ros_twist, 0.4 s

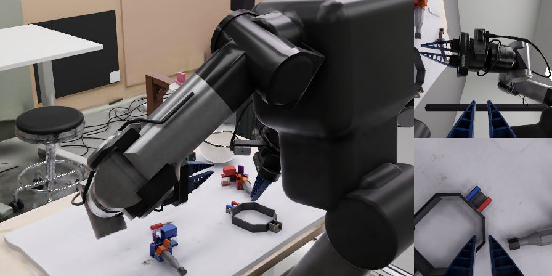R 272 -128 45, 25 28 -93, 75 -66 0, 15. L 261 55 189, -9 -100 -3, 0 -3 100, 14. Camera -554 884 768, 65 -65 -40, -71 -70 0

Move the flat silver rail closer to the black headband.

right_twist: {linear: {x: -0.007, y: -0.003, z: 0.202}, angular: {x: 0.00, y: 0.01, z: 0.00}}
right_gripper: {position: 0.015}
left_twist: {linear: {x: 0.000, y: 0.000, z: 0.000}, angular: {x: 0.00, y: 0.00, z: 0.00}}
left_gripper: {position: 0.013}
